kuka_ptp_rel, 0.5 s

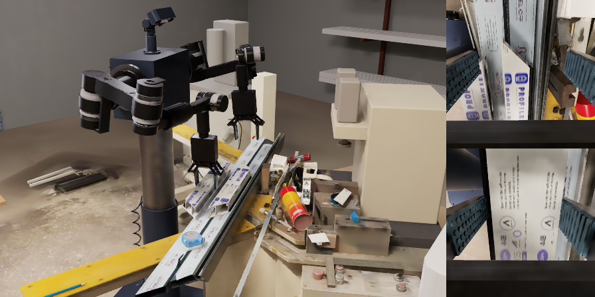R joints -10 69 -102 81 83 -12, 248 -73 65, 0 10 -99, 100 5 1, 66. L joints -15 55 -103 82 -94 19, 332 179 181, 9 1 -100, 99 6 9, 81. Camera 897 -1680 847, -32 88 -34, 94 34 0

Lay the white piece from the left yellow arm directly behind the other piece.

R: PTP_REL {A1 -0.14, A2 6.43, A3 7.61, A4 0.01, A5 -0.20, A6 -1.11}
R: GRIP(25.0)
L: GRIP(83.7)
